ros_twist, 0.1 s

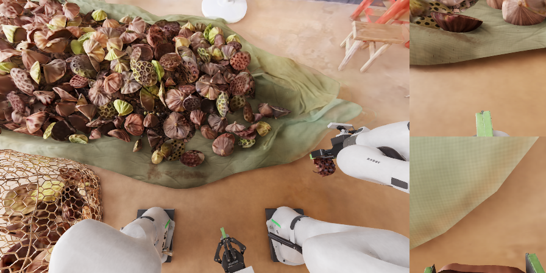R 294 -474 97, 0 0 -100, -2 -100 0, 80. L -8 2 103, 87 28 -40, 31 -95 0, 0. Camera 172 76 779, 32 0 -95, 0 -100 0

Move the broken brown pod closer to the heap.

right_twist: {linear: {x: 0.003, y: 0.132, z: 0.053}, angular: {x: 0.04, y: 0.03, z: 0.44}}
right_gripper: {position: 0.039}
left_twist: {linear: {x: 0.000, y: 0.000, z: 0.000}, angular: {x: 0.00, y: 0.00, z: 0.00}}
left_gripper: {position: 0.000}
